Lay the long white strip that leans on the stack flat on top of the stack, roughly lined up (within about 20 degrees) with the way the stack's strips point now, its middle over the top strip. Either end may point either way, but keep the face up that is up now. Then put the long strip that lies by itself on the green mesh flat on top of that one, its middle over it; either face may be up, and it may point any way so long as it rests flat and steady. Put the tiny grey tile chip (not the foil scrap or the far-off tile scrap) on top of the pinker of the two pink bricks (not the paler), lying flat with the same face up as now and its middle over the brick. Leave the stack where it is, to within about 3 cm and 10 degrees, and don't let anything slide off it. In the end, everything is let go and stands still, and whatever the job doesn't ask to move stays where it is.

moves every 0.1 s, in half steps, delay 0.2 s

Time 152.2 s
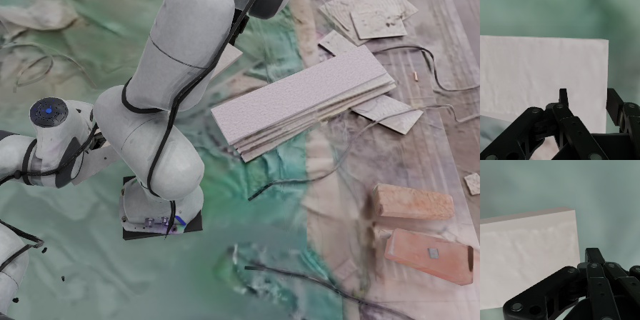C565 R391730361483596521420499439000e417639232 L488723457477595478567532567043e494589375

R526518508 L476430476494498504500
R526518508 L476430476496498506500
R526518508 L474428476496498506500
R528518508 L474428476496498506500
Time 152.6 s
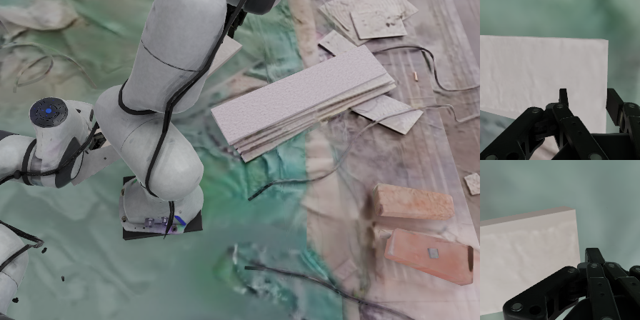C565 R391730361483596521420499439000e417639232 L487714456478595478568531567043e491584371

R527518510 L474428474496496506500
R527518510 L474428476496496506500
R527518510 L475446478496496506500
R529518510 L479466481497494508500
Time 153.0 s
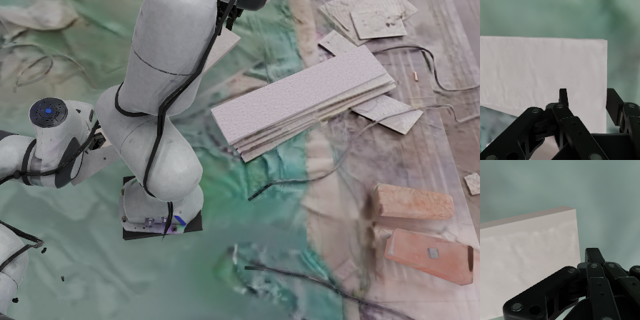C565 R391730361483596521420499439000e417639232 L486704455478595478569531566043e488580367

R529518510 L481482485497494508500
R529518510 L483492487497494510500
R529518510 L483494489497496510500
R529518510 L481494491497496510500
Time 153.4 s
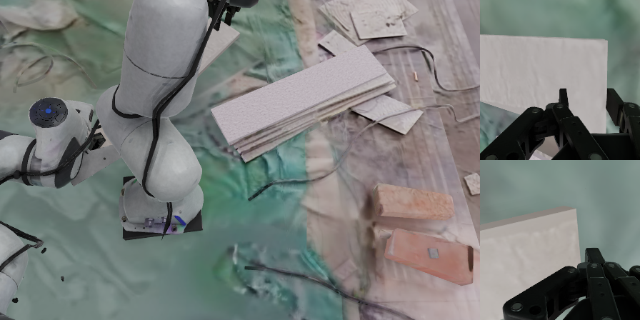C565 R390730361483596521420499439000e417639232 L485700454479595478569531566043e486577364

R529518510 L481494491497494508500
R529518510 L480494493497494508500
R529518510 L478494493497494508500
R529518510 L478494493497494508500
R529518510 L478494493497494508500
R529518510 L478494493497494508500
R529518510 L478494493497494508500
R529518510 L489494481497498508500
R529518510 L500494470497502508500
R529518510 L511494457497506508500
R531518510500504496500 L518494449497508508500
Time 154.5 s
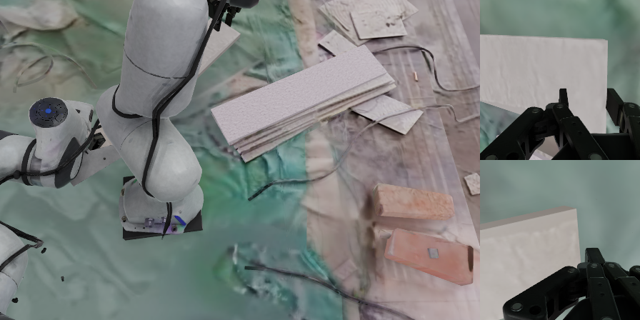C565 R390730361483596521421499439000e417639232 L486700453478595478569531565043e486577364

R533518510500504496500 L522492443499508508500
R535518512500504496500 L522492443500508506500
R537518513500504494500 L524490440500510506500
R537518513500504494500 L526490436500510504500
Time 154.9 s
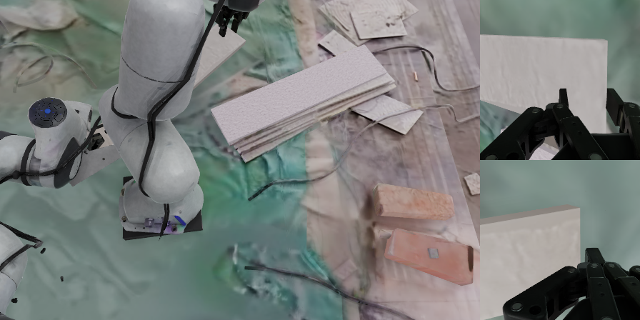C565 R389730360482596520421498439000e417639232 L491700447475594478573533560043e486575360

R539518515500504494500 L529490432502512504500
R541518515500506494500 L531492428502512504500
R543518515500506494500 L531492426502514504500
R547518517500506494500e509514511 L531490426502514504500
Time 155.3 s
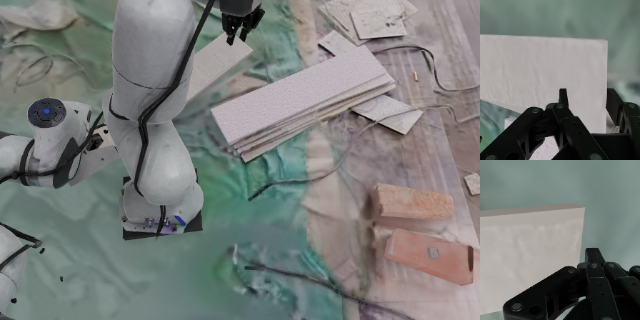C565 R389730360482596520421498439000e417639232 L497700438473594480577534554043e484572355

R551518518501506492500 L531488430504514502500
R553518518501506492500 L529488430504512502500
R553518518501506492500 L525488430504512502500
R553518518501506492500 L525488428504512502500
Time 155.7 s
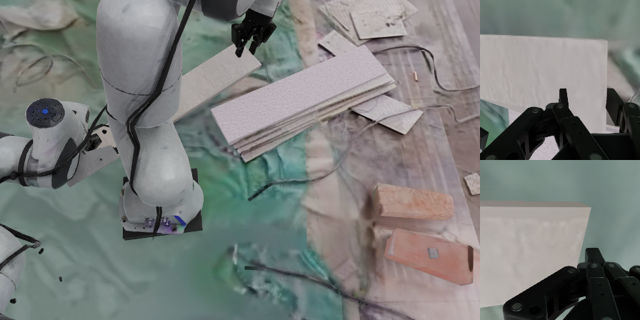C565 R388730360481596520421497439000e417639232 L503701427471594482582534546043e480569350

R553518518501506492500 L521486427504512502500
R555518520501506492500 L519486429504512502500
R555518520501506492500 L517486433504512502500
R557518520501506492500 L512486435504510502500
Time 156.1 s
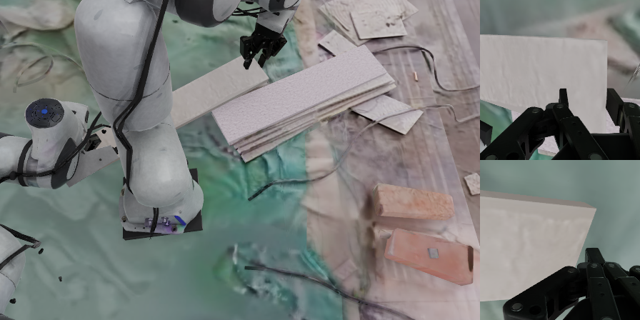C565 R387730359481596520421497439000e417639232 L509701416469594485586534538043e476566346

R557518520501506492500 L510488441504508502500
R559518520501506492500 L508488446504508504500
R559518520501506492500 L503496460504504504500
R559518520501506492500 L500502472504502504500
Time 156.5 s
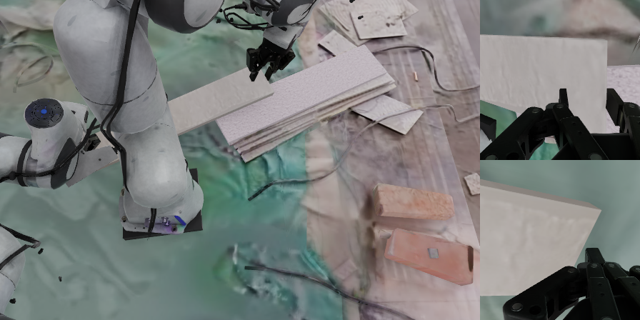C565 R387730359481596520421497439000e417639232 L513701405469594488589534530043e471565342

R561518520501506492500 L497512486
R561518520501506492500 L494520498504496504500
R561518520501506492500 L492514503504494504500
R561518518501506492500 L491518507504492506500
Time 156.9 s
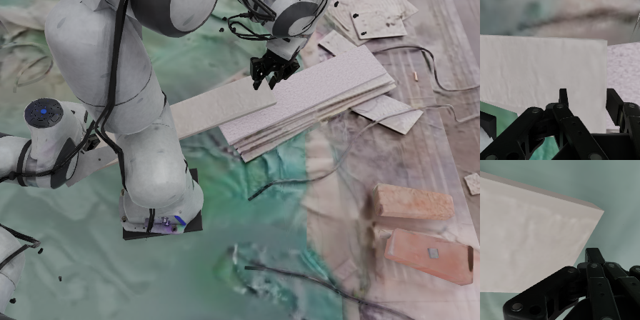C565 R387730359481596520421497438000e417639232 L515702400469594490591533525043e470564341

R561518518501506492500 L491522509501492508500
R561518518501506492500 L491524511501492508500
R561518518501506492500 L491522511501492508500
R561518518501506492500 L491524511501492508500
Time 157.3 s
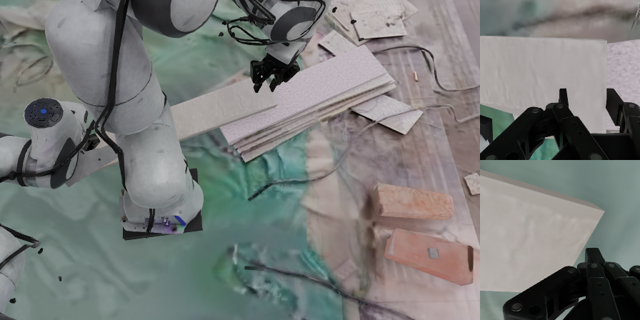C565 R386730359481596520421497438000e417639232 L515704399470595491592531525043e470564341

R561518518501506492500 L491526509501492508500
R561518518501506492500 L491528509499490508500
R561518518501506492500 L491528509499490508500
R561518518501506492500 L491522509499490508500
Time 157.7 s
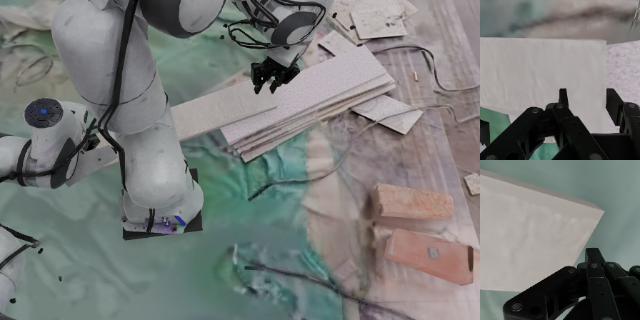C565 R386730359481596520421497438000e417639232 L516706399470595492592531524043e472565341

R561518518501506492500 L489518509499490508500
R561518518501506492500 L489512507497490508500
R561518518501506492500 L489510507497490508500
R561518518501506492500 L489508507497490508500
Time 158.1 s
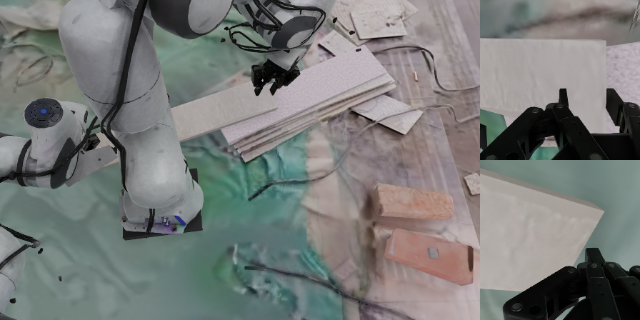C565 R386730359481596520421497438000e417639232 L516708400469595492592531524043e474565342

R561518518501506492500 L489508507497490508500
R561518518501506492500 L489508507497490508500
R561518518501506492500 L489508507497490508500
R561518518501506492500 L489508507497490508500
R561518518501506492500 L489508507497490508500
R561518518501506492500 L489508507497490508500
R561518518501506492500 L489508507497490508500
R561518518501506492500 L489508507497490508500
R545516513501506492500 L503508512497490508500
R531512510501506492500 L519508517497490508500
R516510505501506492500 L535508522497490508500
R500506500501506492500 L550508527500490506500
R486498495501506492500 L558496530500492506500
R471488490503504492500 L566482533502492502500
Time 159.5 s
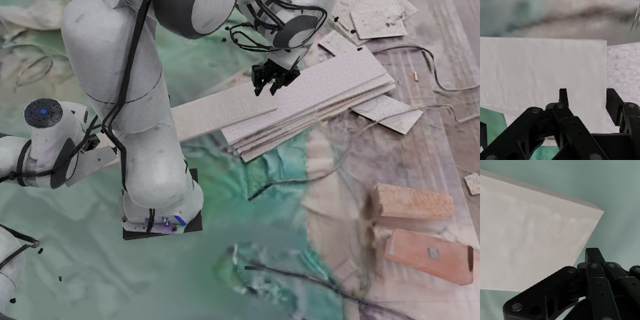C565 R386730359481596520421497439000e417639232 L516709400468594491591533525043e475565342

R459476483502504494500 L562458534502492500500
R449462479 L556438532502490498500
R456442475 L534436526498480498500
R464422473 L513440521494470498500
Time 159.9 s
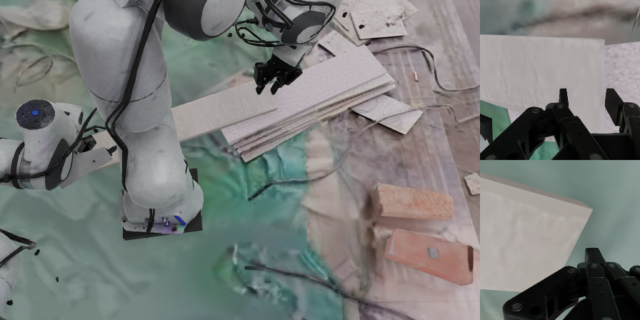C565 R383730358483597520420498440000e416639231 L517706400464593489589538525043e477566342

R474408470 L489452517490456497500
R480398463 L469466518486446497500
R483392455 L459474519486442499500
R483390451496504502500 L457480519486440501500
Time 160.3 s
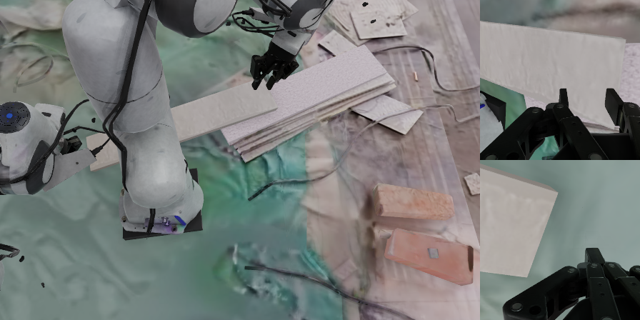C565 R377725355485596522421501439000e413637227 L512701399462590478585543531043e475565343

R491412457496504502500 L459482519486442501504
R498436466496506502500 L461484519486442503500
R506458476496506502500 L458486521486442505506
R509470483496506502500 L456488525485440507500
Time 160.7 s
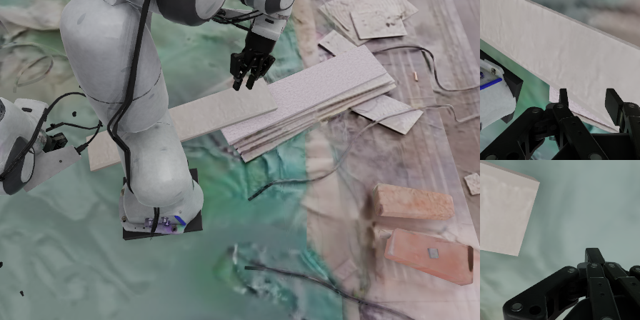C565 R374714351485596522421502439000e410631223 L499699396468585459574550545045e471565345

R509472485 L454492529485440507500
R505470486 L452496533485440509500
R501470486 L452500535485442511500
R499474488 L449500539485442513500
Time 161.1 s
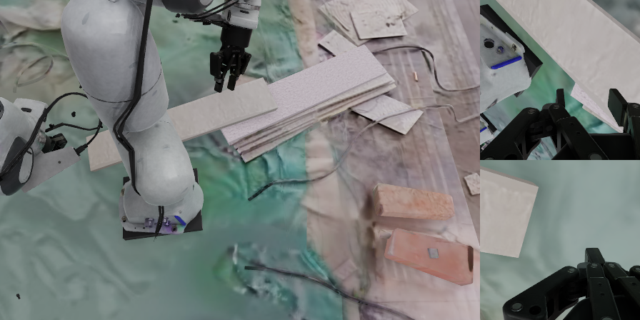C565 R375713350486597521420501440000e410630222 L487696393479578441559558555049e469565347

R499484492 L447500542485442515505
R500496496 L445500548485444517505
R502504500 L442502550485444517507
R502508504 L440504552483444517500
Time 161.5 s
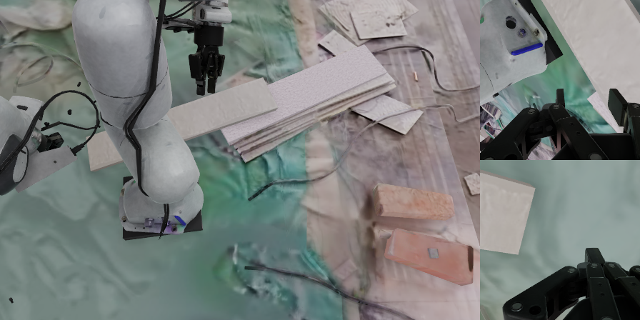C565 R374709349485597520419500441000e409627220 L475696389493569428542568560051e468567351

R502506504 L436504554483444517500
R500506504 L432506554483444519500
R500506504 L428510555483446519500
R498506504 L426514555481446519500
